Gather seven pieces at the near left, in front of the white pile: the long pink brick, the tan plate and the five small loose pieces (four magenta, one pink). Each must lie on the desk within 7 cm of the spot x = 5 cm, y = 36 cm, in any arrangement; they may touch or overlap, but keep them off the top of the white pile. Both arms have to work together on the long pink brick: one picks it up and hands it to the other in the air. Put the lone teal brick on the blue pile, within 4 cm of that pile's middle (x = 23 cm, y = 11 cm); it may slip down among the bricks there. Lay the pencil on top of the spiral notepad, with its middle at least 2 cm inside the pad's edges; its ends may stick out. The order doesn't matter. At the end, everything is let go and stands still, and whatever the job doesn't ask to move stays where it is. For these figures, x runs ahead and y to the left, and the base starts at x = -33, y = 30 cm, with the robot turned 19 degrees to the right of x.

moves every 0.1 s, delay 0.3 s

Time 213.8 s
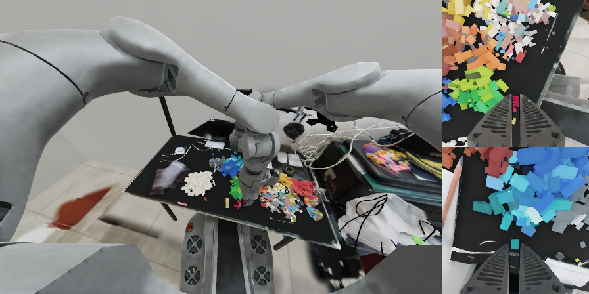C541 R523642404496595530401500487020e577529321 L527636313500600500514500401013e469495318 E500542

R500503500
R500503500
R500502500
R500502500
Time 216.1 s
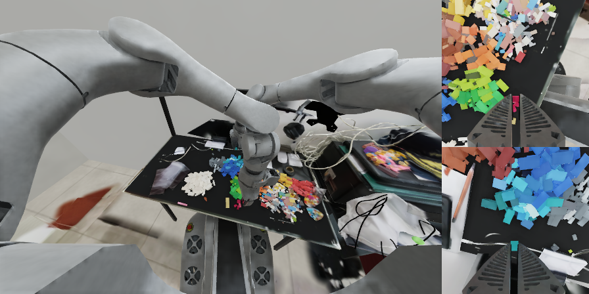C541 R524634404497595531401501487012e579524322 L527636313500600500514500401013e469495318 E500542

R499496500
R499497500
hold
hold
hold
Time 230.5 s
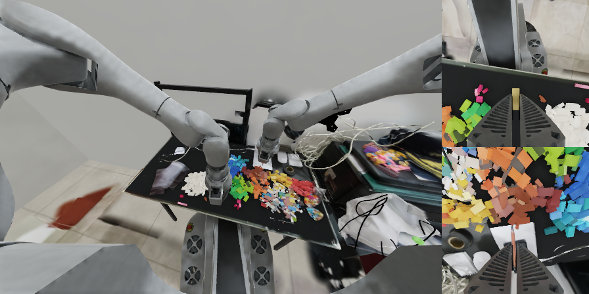C541 R564630375517593533410501544006e611508306 L496636316499600500400499507013e434491318 E500542

R530499496501500500500 L474500503501505499500
R536500494e523505471 L470499503500505500500
R523499497e517506478 L481498503500504500500e480501491
R526502497501501500500 L485501504e483504494
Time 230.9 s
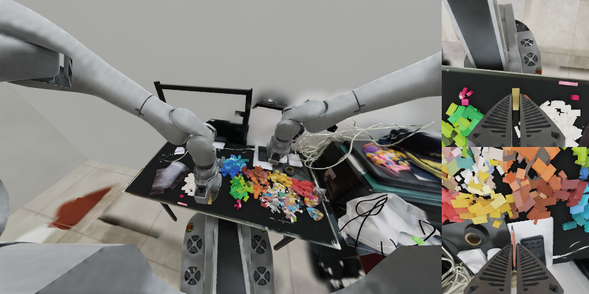C541 R575630373518593533411501545006e618506299 L486636317500600500401500513013e427489315 E500542

R533502499 L484506503501502500500
R537502500501501500500 L481508501500503500500
R526500503 L488505501
R525502507 L493505503
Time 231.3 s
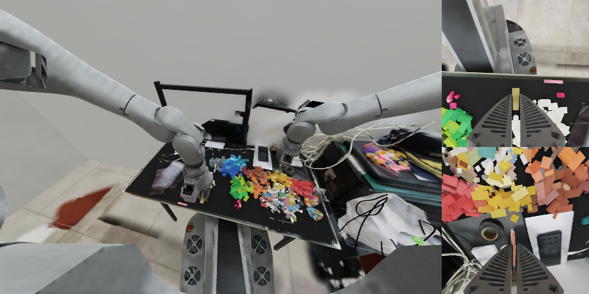C541 R587630371518592534411501546006e625508290 L478636318499600500402499518013e419488311 E500542

R531504511501501500500 L494508504501501500500
R537505511e507513487 L494510502
R524504507e505512490 L495508500
R520512502 L497508501
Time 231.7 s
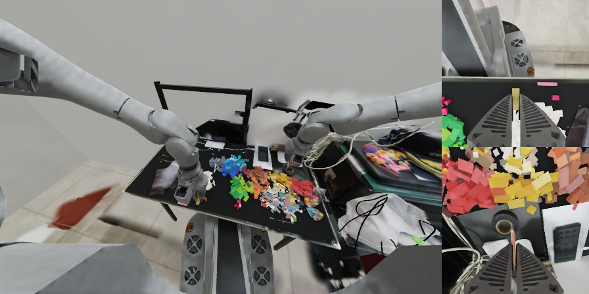C541 R598631373518592535411500547006e628509284 L474638318500600500402500521013e417489310 E500542

R521516504 L498509502
R516515503 L499509501
R506514499 L499508502
R501511498 L499507502
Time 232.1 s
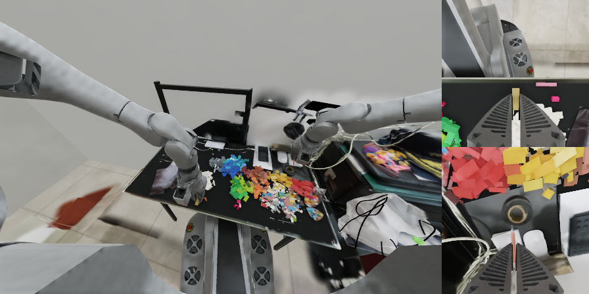C541 R608632377519592536412499547006e630512282 L473640317500600500402500522013e416491311 E500542

R501509499 L499505502
R501506501 L499504502
R501504501 L499503503
R501502501501500499514 L499503503500500500514
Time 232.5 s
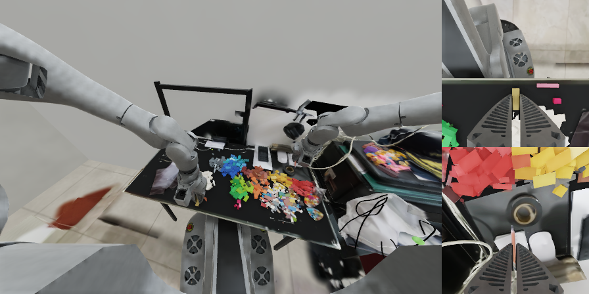C541 R611637376519592535412500547006e629513282 L473642317500600500402500522013e417492311 E500542

R500502501501500500510 L499503502500500500507
R500503500500500500506 L498502501
R500502500 L499501500
L499501500
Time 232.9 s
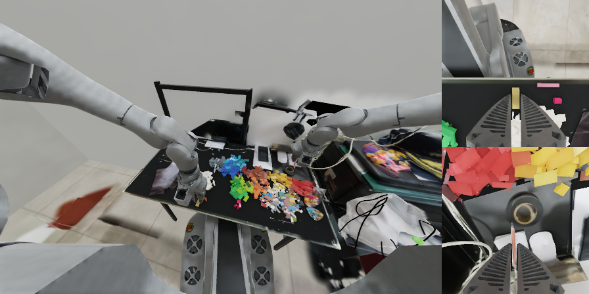C541 R611637377519592535412500548016e629513283 L473643318500600500402500522021e417492312 E500542

hold
hold
R497493496500501500540 L501486500
R494486492500501500540 L503472500
R491483490499503501538 L518475501501498500506
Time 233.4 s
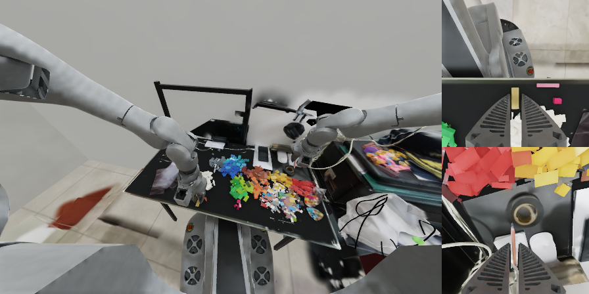C541 R611638377519592535412500548016e629513283 L473643318500600500402500522020e417492311 E500542

R491484490499504502520 L532487502501496500506e514501508
R491486492499504502510e503500493 L533495500500496500505e518507512
R488487491498505502500 L532501495499496500500
R485487488497506503500 L534501498500496500500
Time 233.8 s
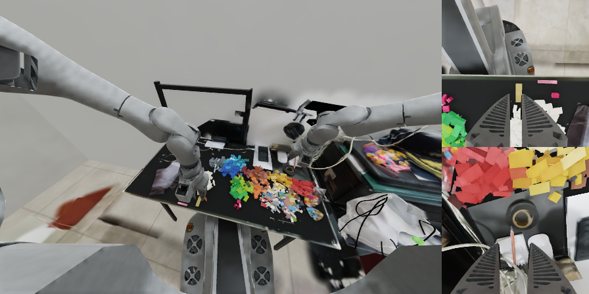C541 R608634373519592533413500549065e630513281 L477636319500600501402500520023e418489311 E500542

R485487488497506503500 L534502498500496500500
R484487489497507503500 L534502498499496501500
R483488488497507502500 L536502498499496501500
R484488489497507502500 L535502499500496500500
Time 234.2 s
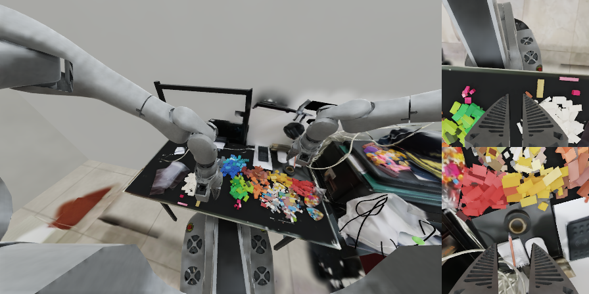C541 R603630368518594528417500555069e630512280 L491635318500600501401500515025e427491316 E500542

R485489490498506502500 L533502498500496500500
R488490492498505502500 L530502498500497500500
R489491492498504502500e497487505 L525502498500498500500
R491492495498504502500e497486505 L520501498499498501500
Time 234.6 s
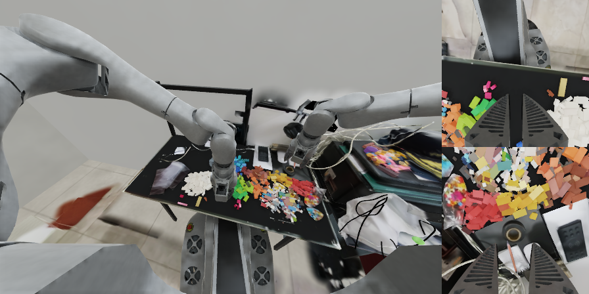C541 R597626363518596522423500563069e630511281 L505635319500600501400500509025e438494320 E500542

R494492500 L513500498e517497500
R495493499500502501500 L511500498500498500500e515495499
R494494496499503501500 L510499501
R493494496499503501500e497490504 L510499502
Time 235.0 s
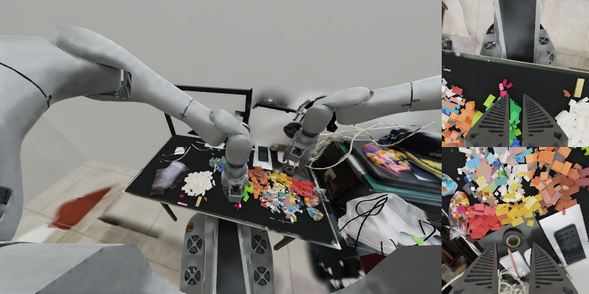C541 R593624359516597517426500568069e629508282 L514636318500600500400500507025e446497321 E500542

R495495497e497489504 L509499501500498500500
R496494499500502500500 L507499499
R496495498 L506499499e510495499
R497496498499502501500 L506500499e511494498
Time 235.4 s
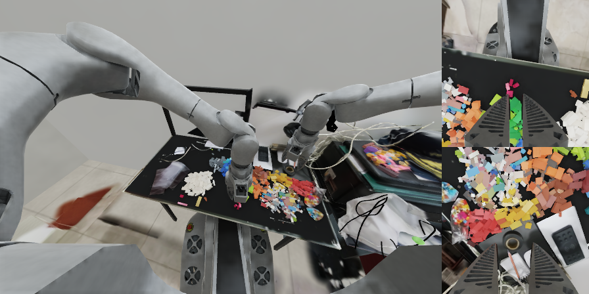C541 R591622358515598516429500570069e628506283 L518636318500600501400500505025e451496321 E500542

R496496498 L506499502
R498496499e497491503 L504499501
R499497499e497491503 L502499500
R500496502 L501498500
